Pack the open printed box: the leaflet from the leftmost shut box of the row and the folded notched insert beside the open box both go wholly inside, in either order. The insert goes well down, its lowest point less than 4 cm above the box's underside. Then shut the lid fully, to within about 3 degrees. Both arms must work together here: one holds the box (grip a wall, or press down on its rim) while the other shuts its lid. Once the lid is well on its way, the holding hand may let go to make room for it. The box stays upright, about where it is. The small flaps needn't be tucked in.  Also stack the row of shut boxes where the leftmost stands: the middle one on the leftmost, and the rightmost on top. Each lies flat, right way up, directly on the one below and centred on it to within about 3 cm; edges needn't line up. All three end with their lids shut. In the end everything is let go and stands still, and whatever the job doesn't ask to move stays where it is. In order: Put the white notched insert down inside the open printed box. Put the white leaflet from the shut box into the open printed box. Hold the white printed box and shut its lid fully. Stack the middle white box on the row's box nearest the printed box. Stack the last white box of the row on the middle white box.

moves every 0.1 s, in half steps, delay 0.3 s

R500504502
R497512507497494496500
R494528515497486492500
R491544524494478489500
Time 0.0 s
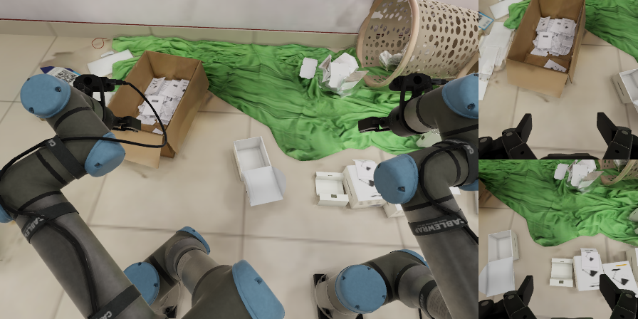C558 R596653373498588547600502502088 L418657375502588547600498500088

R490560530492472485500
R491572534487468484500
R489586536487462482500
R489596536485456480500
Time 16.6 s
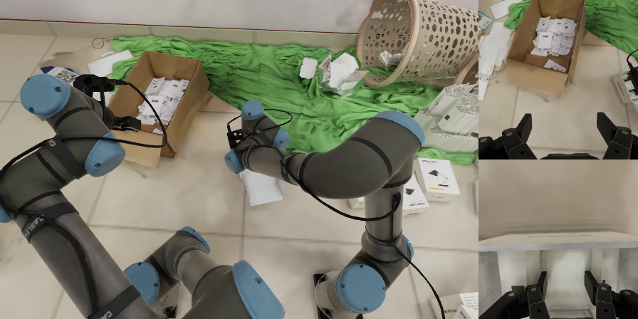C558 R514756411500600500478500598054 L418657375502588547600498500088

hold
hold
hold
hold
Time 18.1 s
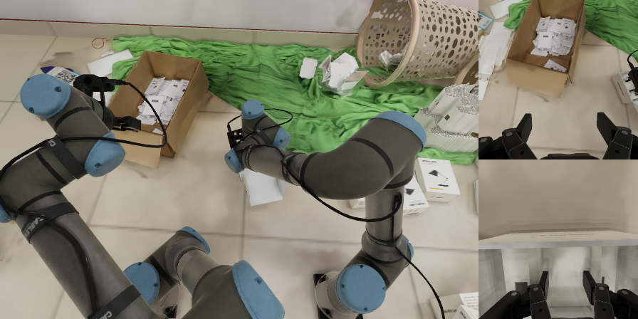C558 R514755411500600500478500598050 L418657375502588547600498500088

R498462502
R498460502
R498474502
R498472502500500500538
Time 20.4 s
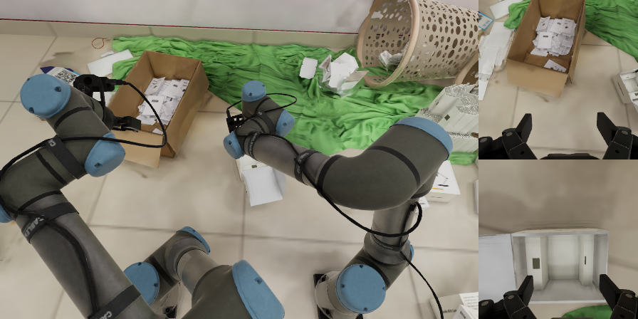C558 R514735411500600500478500598088 L418657375502588547600498500088

R669500537500574500500
R699500533500586500500
R720500522500596500500
R733500505500602500500
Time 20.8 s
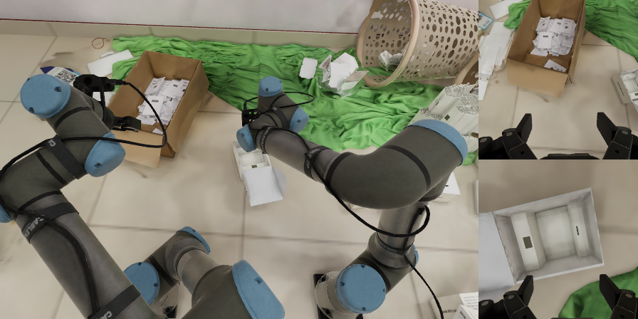C558 R531734416500600500504500600088 L418657375502588547600498500088

R737500487500606500500
R734500469500606500500
R719500453500602498500
R700500442500594498500
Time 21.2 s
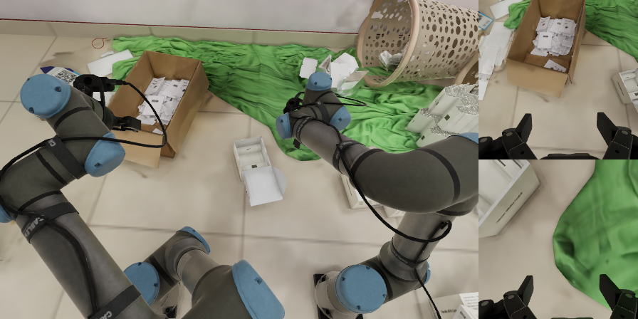C558 R566734420500600500554500584088 L418657375502588547600498500088

R673502438500584500500
R641502440500570500500
R602502450500554500500
R562502466500532500500
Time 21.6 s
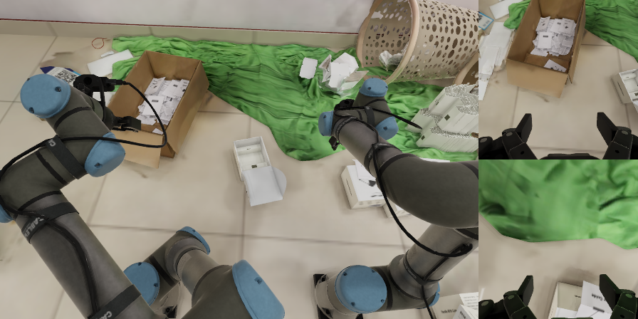C558 R610734411500600500596500528088 L418657375502588547600498500088

R526502484500514500500
R505502495
hold
hold
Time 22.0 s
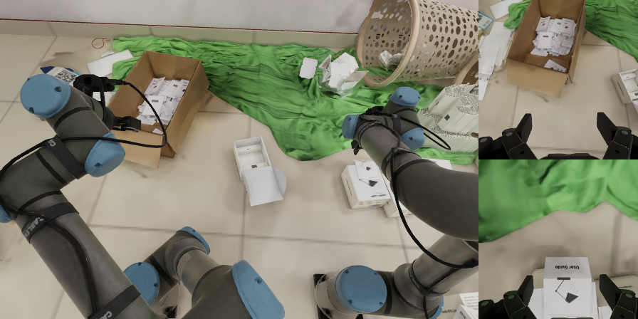C558 R628734403500600500600500497088 L418657375502588547600498500088

hold
R500514500
R502524500
R502534500500502500500
R504530497
R504532497
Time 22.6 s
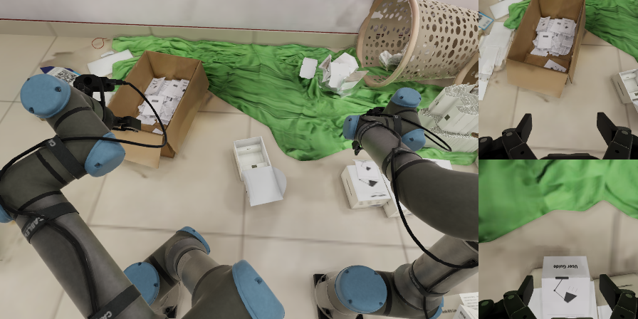C558 R628734403500600500600500496088 L418657375502588547600498500088

R502532498
R500536498
R500536500
R500532500
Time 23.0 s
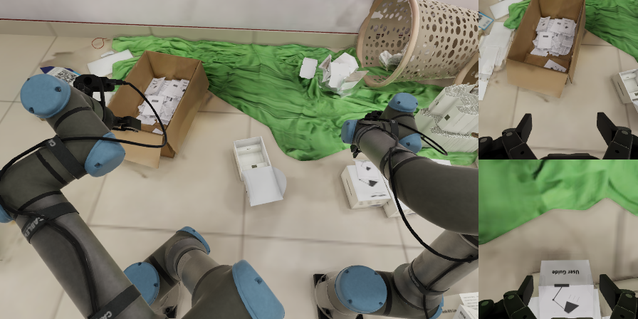C558 R628740403500600500600500496088 L418657375502588547600498500088

R500524500
R500516498
R500514498
R500514498
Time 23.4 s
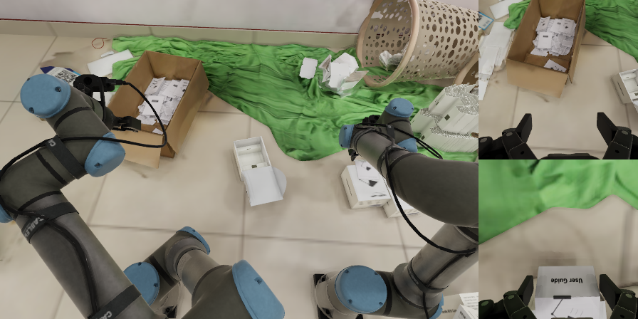C558 R628746403500600500600500496088 L418657375502588547600498500088

R500510500498502500485
R500506500498502500485
R500502500500500500486
R500502500500500500494
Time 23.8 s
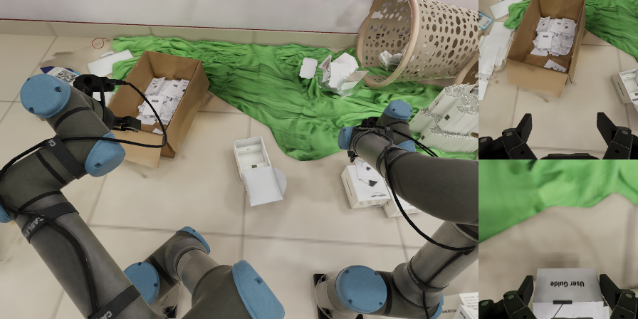C558 R628748403500600500600500495087 L418657375502588547600498500088

R500502500500500500494
R500500500500500500494
R500500502
hold
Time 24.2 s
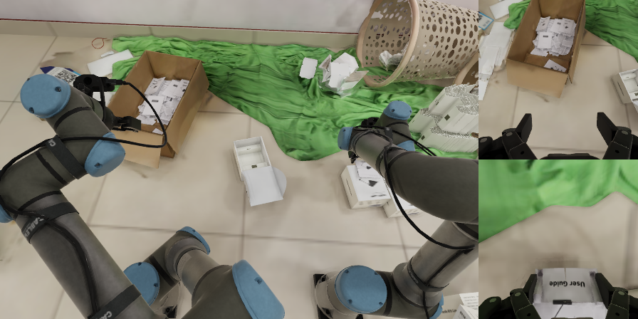C558 R628748402500600500600500495079 L418657375502588547600498500088

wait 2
R500490500
R500478500
R500466502
R500464502
R500464502
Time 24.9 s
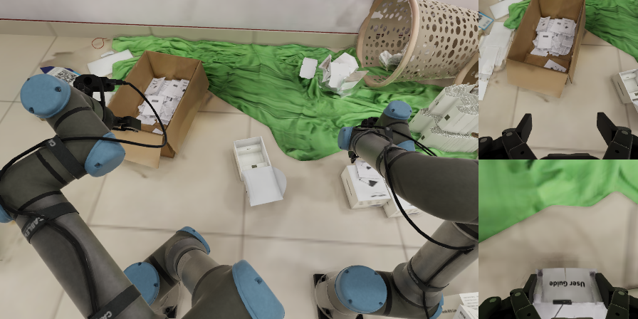C558 R628748402500600500600500495079 L418657375502588547600498500088

R500466500
R500466502
R500466502
R500466502
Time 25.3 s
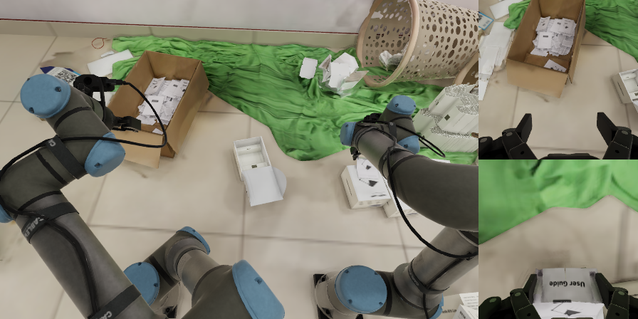C558 R628742402500600500600500495079 L418657375502588547600498500088

R500466500
R500466500
R500466502
R500466502
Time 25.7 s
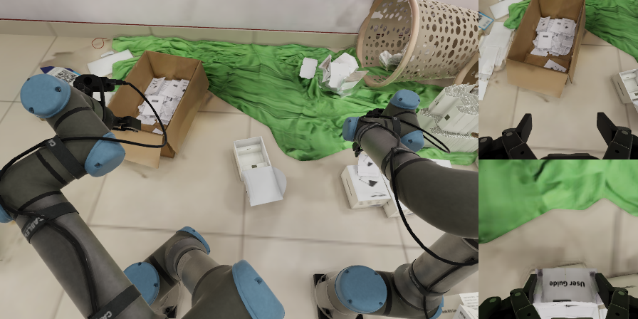C558 R628736403500600500600500495079 L418657375502588547600498500088

R500464502
R500464500
R500466502
R500480500
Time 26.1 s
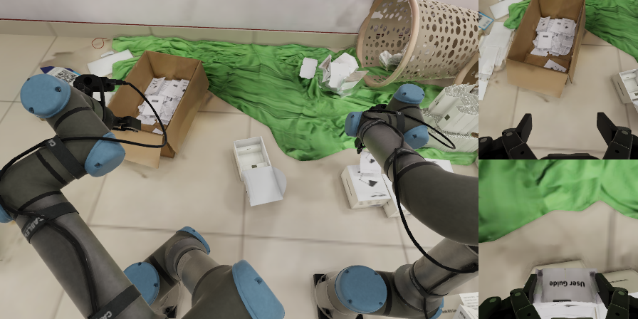C558 R628730403500600500600500495079 L418657375502588547600498500088

R500490502
hold
hold
hold
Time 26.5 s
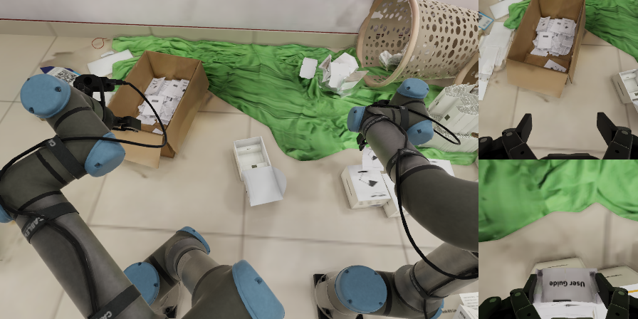C558 R628725403500600500600500495079 L418657375502588547600498500088

R487498506
R449500524500496500490
R392500549500492500490
R334500565500486500490
R286502569500484500490
R246502558500482500490
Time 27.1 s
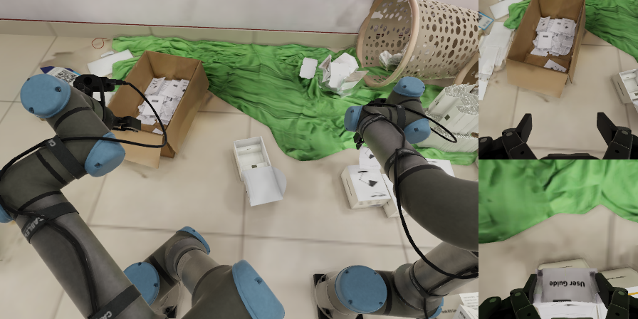C558 R623725405500600500600500496079 L418657375502588547600498500088

R221504538500482500490
R210504511500482500490
R216504484498482500490
R238504465498482500490
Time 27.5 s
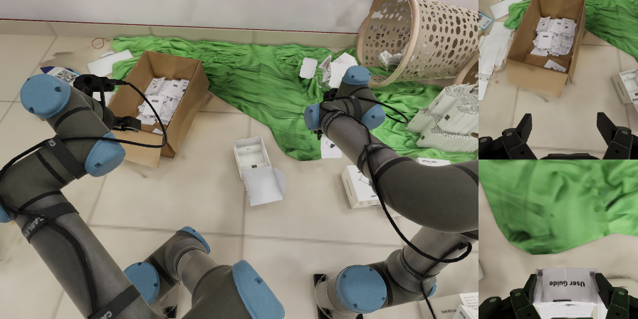C558 R590725416501600500600499505079 L418657375502588547600498500088

R276504451498484500490
R327504451500488500490
R393504463500494500490
R453504483
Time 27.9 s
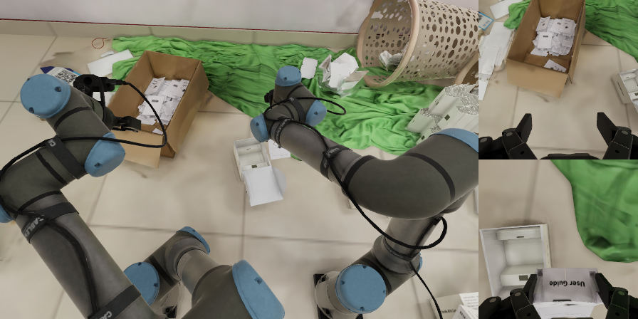C558 R533725414500600500598500518079 L418657375502588547600498500088

R489502496
hold
hold
hold
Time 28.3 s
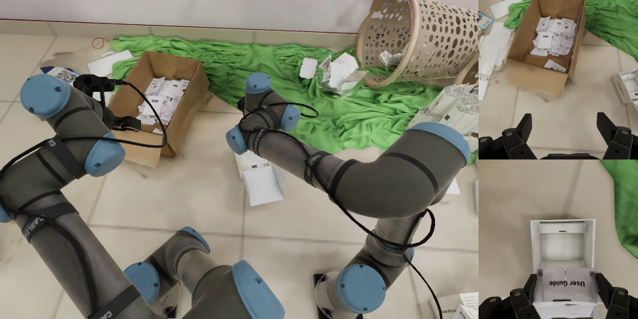C558 R515725408500600500597500522079 L418657375502588547600498500088

R500514500
R500526500
R500536500
R500536500
R500536500
R502536500
R502526498
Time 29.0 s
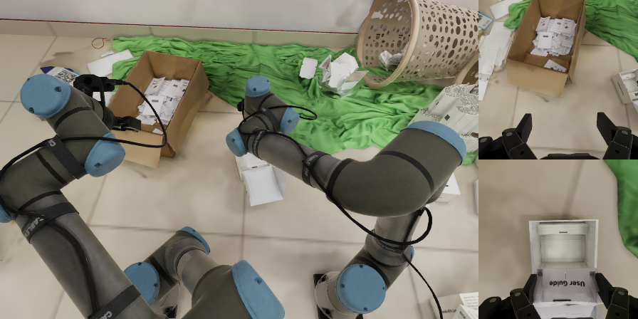C558 R515729408500600500597500522079 L418657375502588547600498500088

R501524504
R499526508
R498534512
R498532514
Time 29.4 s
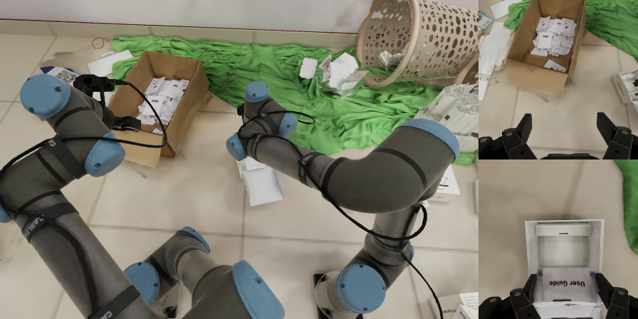C558 R515734409500600500597500522079 L418657375502588547600498500088

R500532514
R500528514
R498526516
R497526519
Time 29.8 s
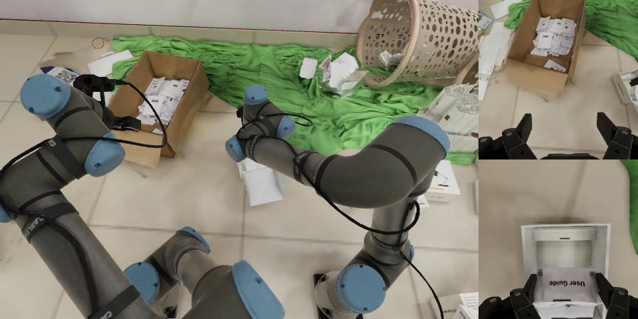C558 R514740410500600500597500522079 L418657375502588547600498500088

R497526523
R498520516
R498516514
R498514512
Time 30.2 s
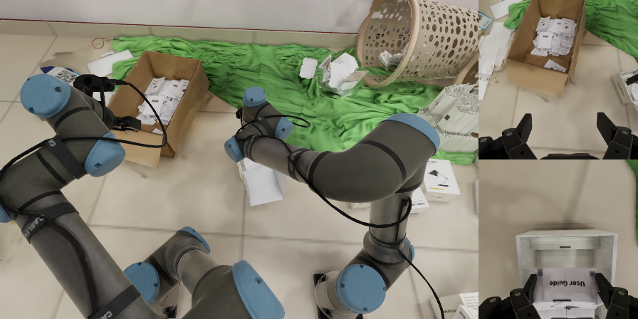C558 R513744413500600500597500522079 L418657375502588547600498500088

R500510510500500500514
R501506504500500500507
R502502500500500500507
hold
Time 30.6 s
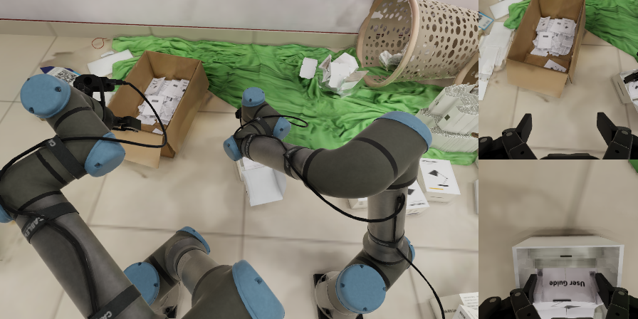C558 R513747416500600500597500522079 L418657375502588547600498500088

hold
hold
hold
hold
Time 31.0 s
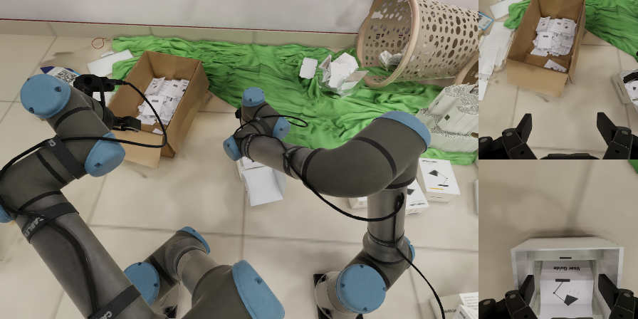C558 R513748416500600500597500522086 L418657375502588547600498500088

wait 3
R500488502
R500476502
R498464502
R498462502
R498462502
R498462502
R497462505
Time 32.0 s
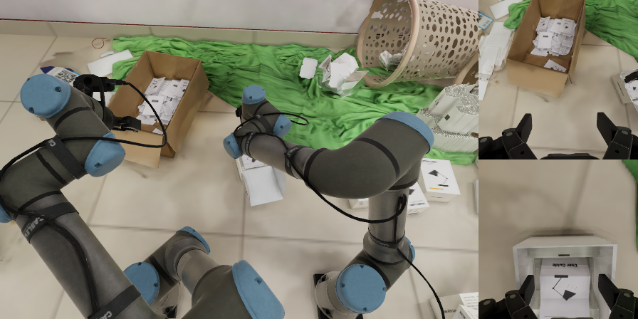C558 R513745416501600500597499522086 L418657375502588547600498500088

R499466504
R498478502
R498488502
R498494502
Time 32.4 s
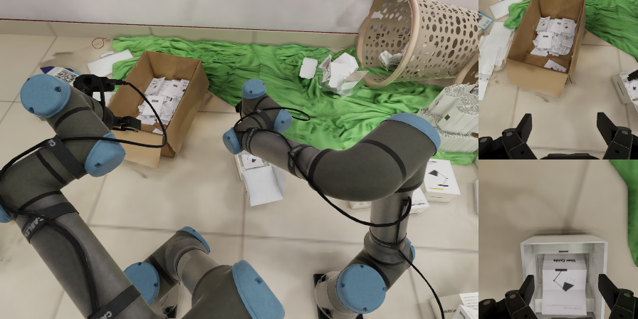C558 R513739416501600500597499522086 L418657375502588547600498500088

R498494502
R498496500
R498496500
hold
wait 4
